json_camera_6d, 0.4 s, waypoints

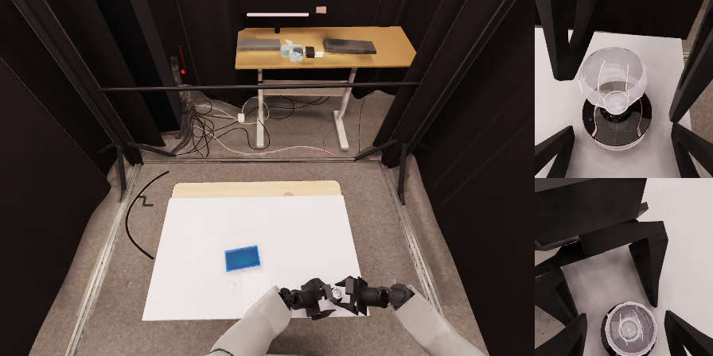R 242 400 906, -74 22 63, 23 -80 56, 59. L 220 430 944, 85 20 50, 14 81 -57, 78. Base. Camera 1037, -1 -57 -82
{"right": {"position": [0.242, 0.400, 0.906], "rotation": [-0.631, -0.559, -0.538, 0.233, -0.798, 0.555], "gripper": 0.059}, "left": {"position": [0.220, 0.430, 0.944], "rotation": [0.514, -0.553, -0.655, 0.144, 0.809, -0.570], "gripper": 0.078}, "base": [0.000, 0.000, 0.000]}

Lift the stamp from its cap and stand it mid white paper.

{"right": {"position": [0.242, 0.399, 0.906], "rotation": [-0.633, -0.557, -0.537, 0.243, -0.802, 0.546], "gripper": 0.000}, "left": {"position": [0.220, 0.429, 0.945], "rotation": [0.514, -0.553, -0.656, 0.146, 0.810, -0.568], "gripper": 0.078}, "base": [0.000, 0.000, 0.000]}
